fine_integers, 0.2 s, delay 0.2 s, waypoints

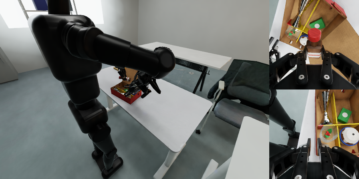R 266 -79 91, -6 56 -83, 99 15 3, 18. L 363 65 142, 17 -42 -89, 75 64 -16, 37. Camera -128 -590 602, 55 60 -58, 74 -67 1
26566,-7886,9073,-17179,-20213,-5562,1787,36310,6501,14182,11175,25304,-4652,3658

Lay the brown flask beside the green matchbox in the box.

26672,-7900,9035,-17241,-20148,-5547,1706,36120,6183,13174,14311,22826,-3034,0
